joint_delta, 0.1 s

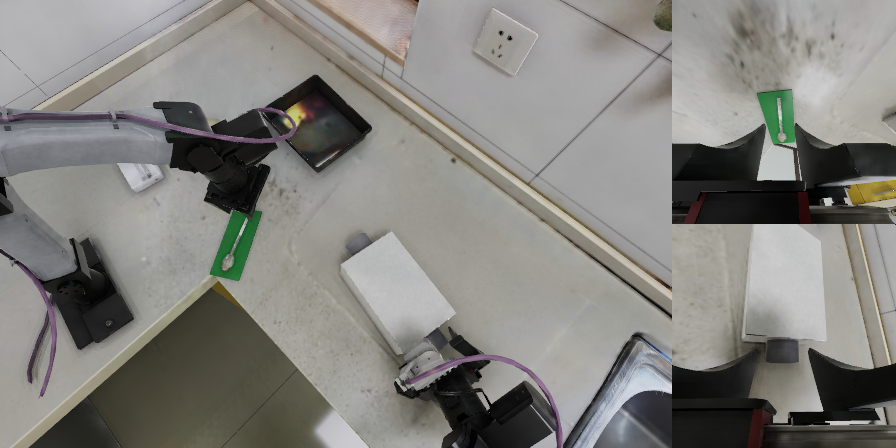R joints 1 116 71 -14 -54 -85, 449 -182 50, 28 82 -50, 89 -4 45, 80. L joints -10 102 73 -53 -7 -43, 321 246 64, 15 9 -98, 54 -84 1, 46. Camera 284 -114 725, 24 30 -92, 79 -61 0

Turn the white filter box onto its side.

R509509494524518528499 L500500500500500500499
